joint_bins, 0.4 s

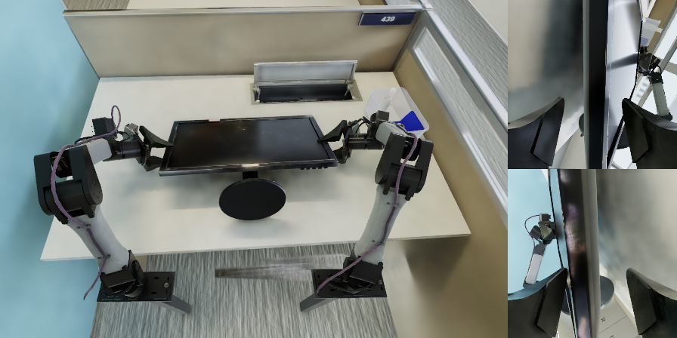R joints -17 132 95 -44 -62 22, 446 -285 72, 34 82 -46, -36 -34 -87, 70. L joints 16 113 69 -18 56 -39, 414 265 87, 47 -73 -50, 35 -36 86, 69. Camera -134 -8 870, 52 -3 -85, -2 -100 2

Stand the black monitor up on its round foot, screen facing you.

130 126 124 133 129 131 192 124 127 124 136 127 122 194
